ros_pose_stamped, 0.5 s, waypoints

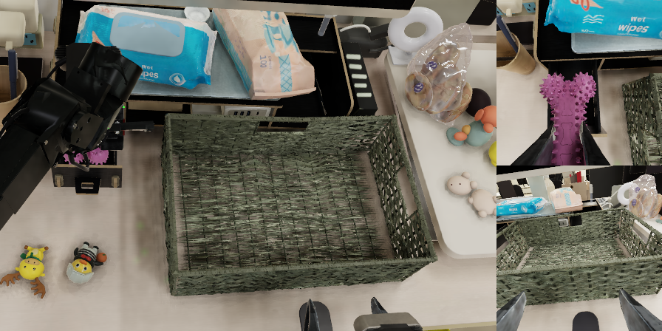R 246 -299 134, 99 2 -15, 0 -100 -10, 89. L 509 23 171, 58 -2 -82, -3 -100 0, 24. Camera 2 1 898, 51 -22 -83, -13 -98 18
right_pose: {position: {x: 0.2458, y: -0.2993, z: 0.1336}, orientation: {x: -0.757, y: 0.032, z: -0.652, w: 0.038}}
right_gripper: {position: 0.0894}
left_pose: {position: {x: 0.5092, y: 0.0232, z: 0.1706}, orientation: {x: 0.953, y: -0.014, z: 0.303, w: 0.005}}
left_gripper: {position: 0.0238}

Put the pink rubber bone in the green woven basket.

right_pose: {position: {x: 0.2458, y: -0.2993, z: 0.1338}, orientation: {x: -0.757, y: 0.032, z: -0.652, w: 0.038}}
left_pose: {position: {x: 0.4726, y: -0.0999, z: 0.1679}, orientation: {x: 0.897, y: -0.247, z: 0.351, w: 0.110}}
left_gripper: {position: 0.0000}
